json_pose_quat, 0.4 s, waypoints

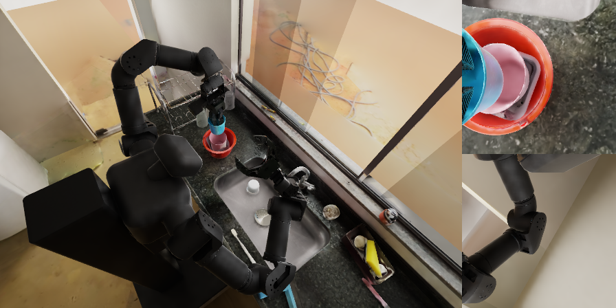R 307 -45 537, -36 81 47, 81 2 58, 95. L 369 229 341, 2 -1 -100, -17 99 -1, 18. Camera -12 -460 1181, 33 49 -81, 83 -56 0
{"right": {"position": [0.307, -0.045, 0.537], "rotation": [0.508, -0.110, -0.502, -0.691], "gripper": 0.095}, "left": {"position": [0.369, 0.229, 0.341], "rotation": [0.012, -0.086, 0.996, -0.004], "gripper": 0.018}}

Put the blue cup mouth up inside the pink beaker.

{"right": {"position": [0.308, -0.045, 0.537], "rotation": [0.509, -0.111, -0.506, -0.688], "gripper": 0.094}, "left": {"position": [0.369, 0.230, 0.341], "rotation": [0.013, -0.086, 0.996, -0.002], "gripper": 0.056}}
